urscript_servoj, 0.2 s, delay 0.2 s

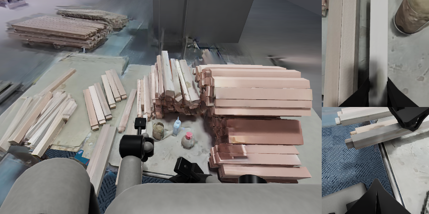R joints -9 66 -74 -132 10 11 2, 261 18 127, 31 76 -57, 93 -37 1, 0. L joints 34 3 -13 -142 -12 80 1, 409 136 85, 50 -1 -87, -2 -100 0, 18. Torso joints 709. Base. Camera 62 61 681, 70 0 -71, 0 -100 1
servoj([-0.1607, 1.1474, -1.2872, -2.2954, 0.1765, 0.1841, 0.0426]) # right
rq_move(255) # right
servoj([0.5890, 0.0578, -0.2300, -2.4718, -0.2129, 1.3910, 0.0220]) # left
rq_move(204) # left
set_torso([0.709])
set_base([0.000, 0.000, 0.0000])

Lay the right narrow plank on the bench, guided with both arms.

servoj([-0.1531, 0.9891, -1.2507, -2.1808, 0.1538, 0.2354, -0.0415]) # right
rq_move(255) # left
set_base([0.000, 0.000, -0.0001])
